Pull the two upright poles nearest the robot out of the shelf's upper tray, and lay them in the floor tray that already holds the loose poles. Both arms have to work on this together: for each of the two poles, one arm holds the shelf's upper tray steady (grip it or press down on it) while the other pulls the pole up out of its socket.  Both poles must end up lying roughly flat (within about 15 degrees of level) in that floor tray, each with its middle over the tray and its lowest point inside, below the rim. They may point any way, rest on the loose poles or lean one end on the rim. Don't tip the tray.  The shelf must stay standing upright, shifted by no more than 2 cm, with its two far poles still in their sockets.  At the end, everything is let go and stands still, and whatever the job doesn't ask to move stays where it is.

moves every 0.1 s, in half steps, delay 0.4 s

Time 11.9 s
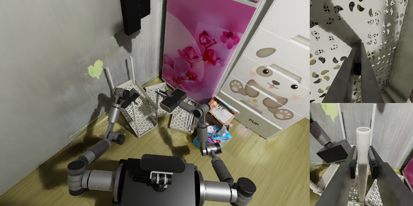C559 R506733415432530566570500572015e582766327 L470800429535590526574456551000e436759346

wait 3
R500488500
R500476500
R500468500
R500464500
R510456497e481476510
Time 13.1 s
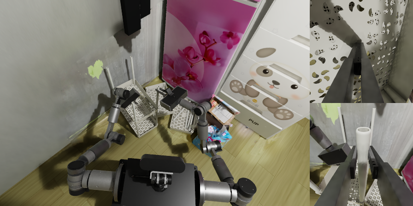C559 R507727415432531566570499572015e581762330 L470800429535590526574456551000e436759346

R593550481510478471490
R585562485511474465490e564506503
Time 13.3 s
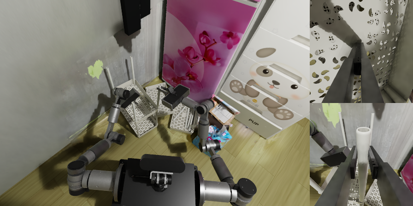C559 R510722413431530566569500572015e580760331 L470800429535590526574456551000e436759346

R575572490511472463490e556504500
R566580493513472463490
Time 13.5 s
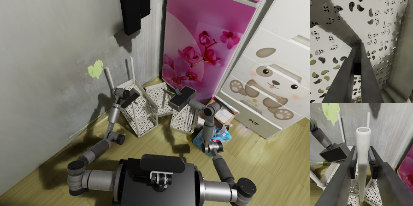C559 R522726410431532564567495574015e588763331 L470800429535590526574456551000e436759346

R558586493513472463490
R550592496511470461490
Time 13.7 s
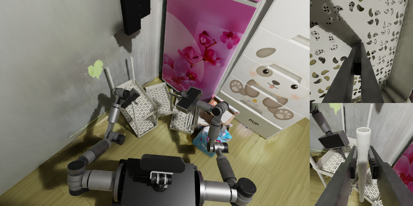C559 R530730409429537560560485579015e594763331 L470800429535590526574456551000e436759346

R544592498511472461490
R540596501513472461490
